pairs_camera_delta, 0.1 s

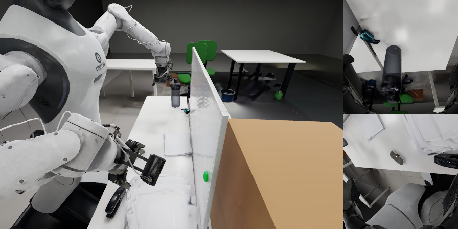R -117 159 522, 26 42 87, -39 87 -30, 120. L -57 -187 1113, 3 80 60, -98 -9 16, 120. Camera 646, 0 -87 -49

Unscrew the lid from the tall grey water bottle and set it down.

R: position x=+1 y=-6 z=+16 rotation rx=+1.7 ry=-0.6 rz=+2.2 | L: position x=+8 y=-20 z=+19 rotation rx=+0.4 ry=-0.6 rz=-0.4 grip=+1
